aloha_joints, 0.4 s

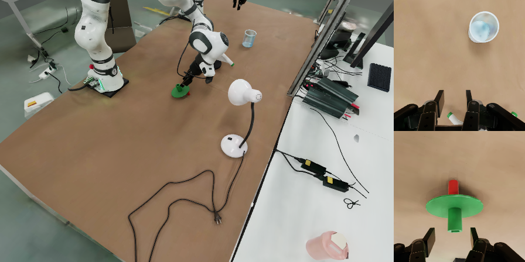R joints 32 24 -10 -117 6 108 1, 398 -357 92, -51 -16 -85, 29 -96 1, 55. L joints -26 -10 -5 -132 -1 120 -98, 422 298 281, 0 0 -100, 94 -35 0, 36. Camera 862 -1159 882, -23 54 -81, 88 48 7
[-0.450, -0.181, -0.079, -2.297, -0.021, 2.094, -1.702, 0.41, 0.559, 0.417, -0.176, -2.043, 0.111, 1.878, 0.024, 0.63]

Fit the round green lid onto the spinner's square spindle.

[-0.450, -0.181, -0.079, -2.297, -0.021, 2.094, -1.702, 0.41, 0.561, 0.420, -0.176, -2.055, 0.113, 1.894, 0.020, 0.62]
